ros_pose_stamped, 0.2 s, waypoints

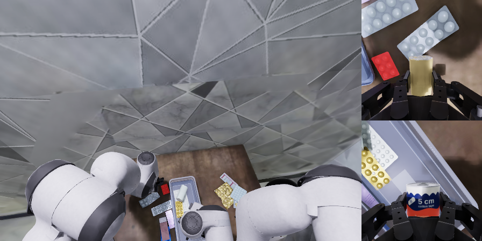R 123 -8 52, 11 -8 -99, -50 -87 2, 51. L 344 199 40, 3 3 -100, 6 100 3, 34. Camera -42 72 1067, 63 -4 -77, -4 -100 1
right_pose: {position: {x: 0.1225, y: -0.0079, z: 0.0519}, orientation: {x: 0.964, y: -0.258, z: 0.064, w: 0.025}}
right_gripper: {position: 0.0508}
left_pose: {position: {x: 0.3436, y: 0.1985, z: 0.0404}, orientation: {x: 0.030, y: 0.999, z: 0.016, w: 0.015}}
left_gripper: {position: 0.0337}

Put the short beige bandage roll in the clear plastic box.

right_pose: {position: {x: 0.1263, y: 0.0000, z: 0.0516}, orientation: {x: 0.960, y: -0.271, z: 0.066, w: 0.019}}
right_gripper: {position: 0.0109}
left_pose: {position: {x: 0.3310, y: 0.1950, z: 0.0973}, orientation: {x: 0.021, y: 1.000, z: 0.003, w: 0.002}}
left_gripper: {position: 0.0001}
